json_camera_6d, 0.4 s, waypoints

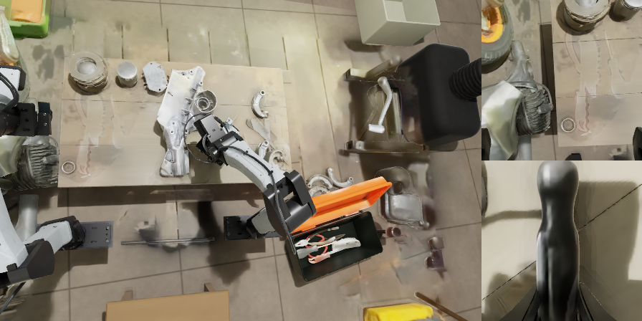R -104 -40 1032, -25 -2 97, 75 62 21, 26. L -474 -104 653, -24 -28 93, 97 4 26, 97. Camera 1278, 24 -20 -95
{"right": {"position": [-0.104, -0.040, 1.032], "rotation": [0.608, -0.782, 0.137, 0.754, 0.622, 0.209], "gripper": 0.026}, "left": {"position": [-0.474, -0.104, 0.653], "rotation": [0.105, -0.960, -0.258, 0.965, 0.036, 0.258], "gripper": 0.097}}

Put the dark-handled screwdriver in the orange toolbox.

{"right": {"position": [-0.021, -0.081, 0.920], "rotation": [0.646, -0.757, 0.092, 0.715, 0.643, 0.274], "gripper": 0.000}, "left": {"position": [-0.474, -0.104, 0.653], "rotation": [0.104, -0.960, -0.259, 0.966, 0.035, 0.257], "gripper": 0.097}}
